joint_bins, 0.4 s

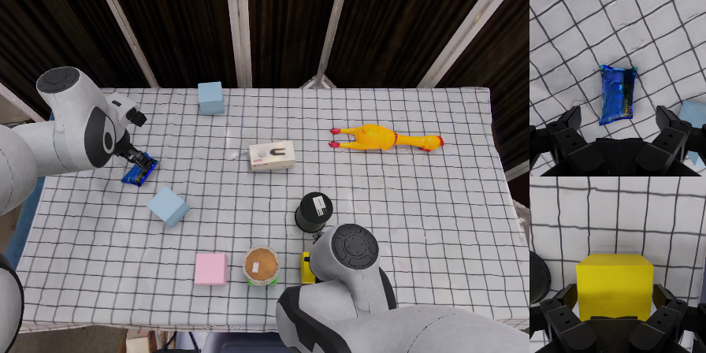R joints -20 -3 40 -171 11 169 54, 297 -159 54, 0 0 -100, -100 -1 0, 85. L joints 4 23 4 -122 -3 145 -6, 571 324 85, 0 0 -100, -50 -87 0, 85. Camera 223 -22 838, 37 -1 -93, 0 -100 1

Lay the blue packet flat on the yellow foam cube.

148 93 118 128 171 94 91 255 130 134 126 128 129 134 139 254
